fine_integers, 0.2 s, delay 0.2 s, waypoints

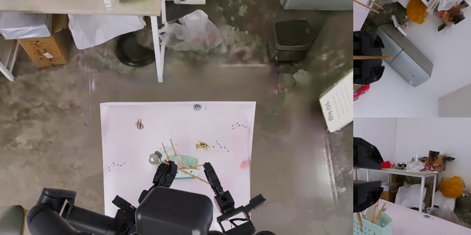R 318 -105 301, 92 37 -9, -5 -11 -99, 23. L 307 29 368, 89 -44 14, -40 -58 71, 5. Camera 0 -6 1359, 44 1 -90, 0 -100 -1
31771,-10517,30123,-14924,9220,-9489,2308,30748,2883,36807,15966,2740,15146,536

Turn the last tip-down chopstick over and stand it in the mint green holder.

32771,-10918,32123,-12989,11233,-8261,2406,33750,4880,36807,15216,5931,13481,0
